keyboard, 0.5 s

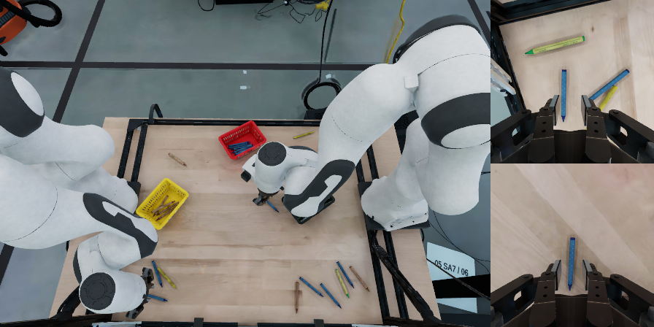R 72 962 335, 3 100 0, 68 -2 74, 27. L -304 954 26, -1 100 2, 23 -1 97, 28. Camera 1016, -1 90 44, 100 1 0

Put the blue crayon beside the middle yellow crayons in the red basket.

R> f15 s1 x1 L> f17 s1
